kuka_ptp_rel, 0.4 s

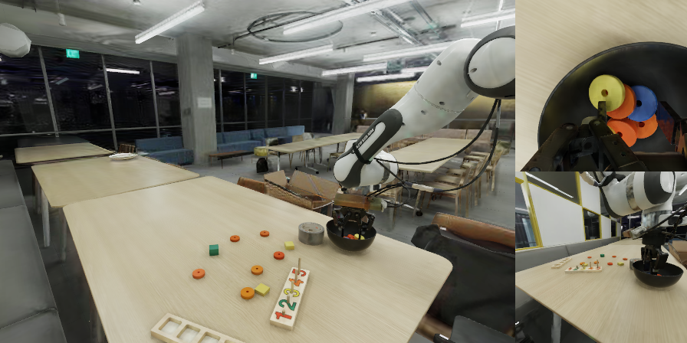R joints -6 18 -18 -122 8 141 37, 524 -235 45, 0 0 -100, 92 40 0, 49. Camera 180 566 482, 69 -68 -24, -70 -71 -1

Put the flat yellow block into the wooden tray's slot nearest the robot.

PTP_REL {A1 -0.13, A2 0.10, A3 0.11, A4 0.08, A5 -0.07, A6 0.03, A7 0.04}
GRIP(48.4)
